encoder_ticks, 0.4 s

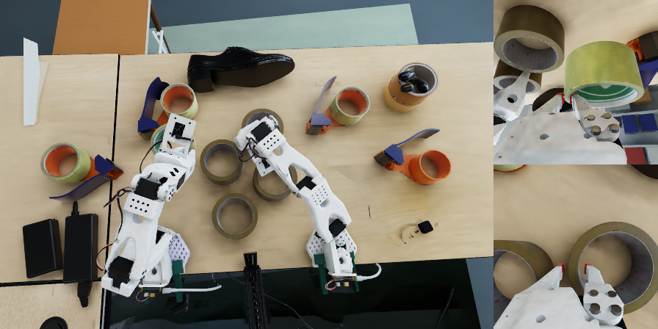R joints -42 43 -55 81 -97, 251 -13 43, 26 14 -95, 48 -88 0, 23. L joints 19 -42 30 59 92, 199 124 130, 63 -24 -74, 38 93 2, 6. Camera 6 14 696, 26 -3 -96, -5 -100 2
1574,2536,1427,2969,946,23,2267,1566,2385,2723,3097,6

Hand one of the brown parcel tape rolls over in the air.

1576,2551,1405,2978,944,22,2267,1566,2385,2723,3097,0
